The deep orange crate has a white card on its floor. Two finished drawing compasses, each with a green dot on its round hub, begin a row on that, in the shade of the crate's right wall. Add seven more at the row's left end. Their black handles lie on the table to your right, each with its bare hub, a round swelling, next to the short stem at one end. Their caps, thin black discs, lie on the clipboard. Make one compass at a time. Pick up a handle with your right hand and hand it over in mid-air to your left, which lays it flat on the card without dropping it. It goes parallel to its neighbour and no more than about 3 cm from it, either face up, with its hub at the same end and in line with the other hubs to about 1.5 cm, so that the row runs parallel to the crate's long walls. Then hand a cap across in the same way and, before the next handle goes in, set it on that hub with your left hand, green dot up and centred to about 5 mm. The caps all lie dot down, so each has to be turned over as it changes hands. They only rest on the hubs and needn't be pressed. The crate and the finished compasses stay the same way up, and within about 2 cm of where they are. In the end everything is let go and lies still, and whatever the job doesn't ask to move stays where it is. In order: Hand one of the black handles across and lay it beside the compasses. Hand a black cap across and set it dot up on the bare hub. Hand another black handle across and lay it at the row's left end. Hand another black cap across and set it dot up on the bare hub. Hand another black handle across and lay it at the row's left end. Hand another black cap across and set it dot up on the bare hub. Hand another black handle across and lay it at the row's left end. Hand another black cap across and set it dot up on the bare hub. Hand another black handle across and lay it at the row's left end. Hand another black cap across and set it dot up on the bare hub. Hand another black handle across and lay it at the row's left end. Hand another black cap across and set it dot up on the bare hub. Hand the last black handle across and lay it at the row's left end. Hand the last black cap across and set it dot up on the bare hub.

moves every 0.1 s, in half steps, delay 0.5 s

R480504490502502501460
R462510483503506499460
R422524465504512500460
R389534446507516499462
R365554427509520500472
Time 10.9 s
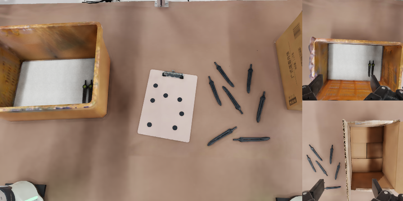C571 R641606362499600491600500493088e630554251 L374590366502600507600498507088e362547245

R355572410510522498481
R364600406509522500491
R377622406509522500500
R403646417509520500500
R424662428509518500500
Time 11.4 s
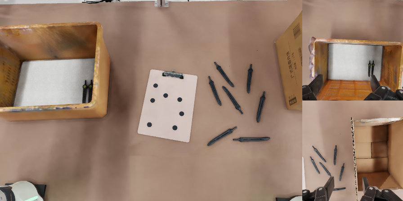C571 R625611359500600493599499486042e627551244 L374590366502600507600498507088e362547245

R451674442506514501500
R468678452506512501500
R486680466504508502500
R494680477504506502500
R498682486
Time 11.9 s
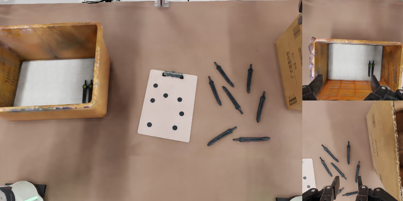C571 R602636348500600498597499477037e623547234 L374590366502600507600498507088e362547245

R499684493
R500670496
R501658498
R502630501
R503606504
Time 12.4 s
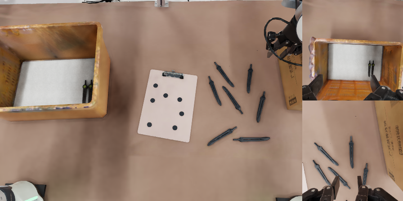C571 R599670343499600499597501474037e622549239 L374590366502600507600498507088e362547245

R504572505
R504546505
R504522505
R502506505
R502498505
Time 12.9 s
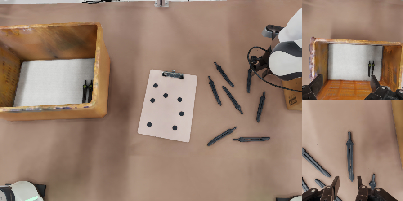C571 R599698342498600499596501474037e621555252 L374590366502600507600498507088e362547245

R502496505
R502496505
R504496505
R503496504
R504496502
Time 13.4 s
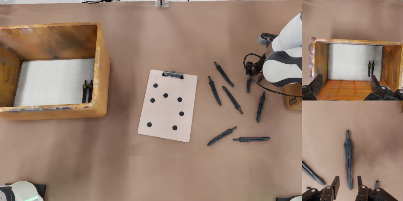C571 R599703342498600499596501474037e621558257 L374590366502600507600498507088e362547245

R502496501
hold
hold
R498516499
R496534498
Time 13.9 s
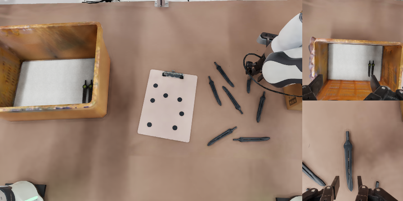C571 R599702343499600500596501473037e620558257 L374590366502600507600498507088e362547245

R494546499500498500500
R493556496
R495556497
R496552498
R500542500
R499534502
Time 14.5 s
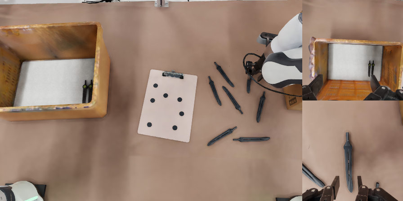C571 R599705343500600500596500473037e620559258 L374590366502600507600498507088e362547245

R499526502
R498522504
R498520504
R498520504
R498520504
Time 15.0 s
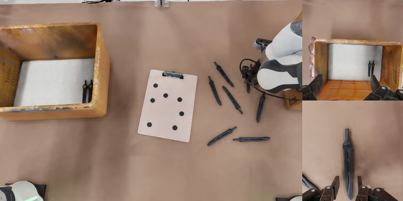C571 R599711342500600500596500474037e619562262 L374590366502600507600498507088e362547245

R498520504
R498520504
R498518504
R498516504
R498514504
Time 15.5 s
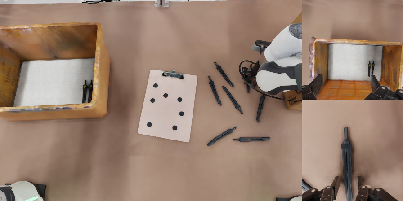C571 R599713342500600500596500474037e619563263 L374590366502600507600498507088e362547245

R498514504
R498514504
R499514502
R497514501
R498514499
R498514499
R498506499 L508502497499500497468
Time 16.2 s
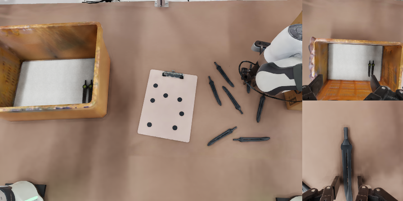C571 R599714342500600500596500473037e619563263 L374590366502600507600498507088e362547245

R498500499 L515506497499500493468
R498500499498500499462 L530510493499500488471
R498500499498500499462 L540516491498502481481
R499500497498500499465 L553520489498502477491
R498500495497500501475 L561522486500502473500
R499496493497500501484 L570524482500502469500
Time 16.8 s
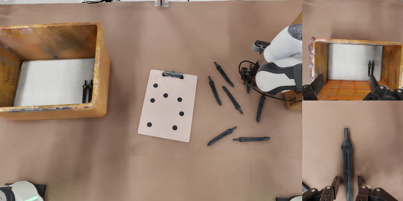C571 R599714342500600501596500473037e619563263 L375590366502600506600497507075e362547245

R500496491497500501488 L577526476500502464500
R500474491497500501488 L582528472501504462500
R500452491497500501488 L583530470502504461500
R496404491 L583530470502504461500
R490360488495498504490 L583530470502502461500
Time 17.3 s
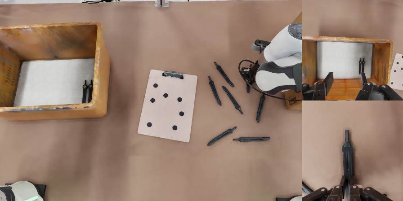C571 R598713343500600501596500473012e619563263 L385594365516599504598484507055e362547245

R467322481495498513490 L583530468503502459500
R447300473497496523490 L585530469503502459500
R420304464499492538490 L586530468502502461500
R401318456501490546490 L588530468502502461500
R379346452503490555490 L588530468504502462500
